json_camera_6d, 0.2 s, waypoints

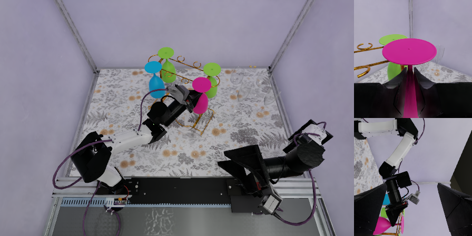R 137 123 539, -99 12 -5, -2 -50 -87, 90. L 91 -108 776, 72 -69 3, 65 66 -38, 11. Camera 940, -1 -50 -86
{"right": {"position": [0.137, 0.123, 0.539], "rotation": [0.127, 0.859, -0.496, -0.016, -0.498, -0.867], "gripper": 0.090}, "left": {"position": [0.091, -0.108, 0.776], "rotation": [-0.241, -0.299, -0.923, 0.646, 0.660, -0.382], "gripper": 0.011}}

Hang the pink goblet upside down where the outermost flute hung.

{"right": {"position": [0.137, 0.123, 0.539], "rotation": [0.127, 0.859, -0.496, -0.016, -0.498, -0.867], "gripper": 0.091}, "left": {"position": [0.090, -0.101, 0.789], "rotation": [-0.185, -0.352, -0.918, 0.646, 0.660, -0.383], "gripper": 0.000}}
